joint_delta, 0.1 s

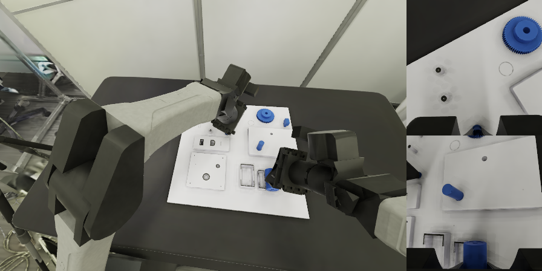R joints 12 81 38 -14 -8 21, 283 -153 31, 51 24 -83, -4 -95 -30, 29. L joints -31 131 105 -34 0 0, 447 -22 24, 43 -26 -87, -51 -86 0, 10. Camera 123 10 512, 53 8 -84, 8 -100 -4

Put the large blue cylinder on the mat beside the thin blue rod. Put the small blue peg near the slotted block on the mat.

R502496514484501501489 L500498506492500500490
